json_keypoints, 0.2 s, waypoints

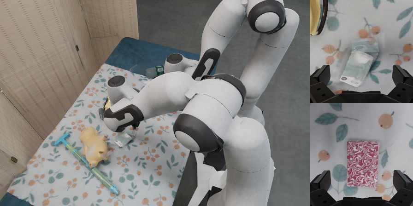R 364 -202 65, 0 -1 -100, -9 100 -1, 85. L 532 32 106, 0 0 -100, -100 2 0, 85. Camera 220 535 1068, 18 -57 -80, -95 -30 0
{"right": {"points": [363.2, -201.6, 185.2, 368.5, -254.6, 65.5, 358.9, -150.1, 64.8]}, "left": {"points": [532.2, 32.0, 225.5, 479.2, 32.7, 105.8, 584.2, 30.9, 105.3]}}

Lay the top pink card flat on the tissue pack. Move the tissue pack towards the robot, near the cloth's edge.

{"right": {"points": [367.2, -200.5, 167.9, 370.5, -252.7, 47.8, 362.6, -148.1, 47.9]}, "left": {"points": [533.4, 31.1, 222.6, 481.4, 32.0, 102.4, 586.4, 30.7, 102.9]}}
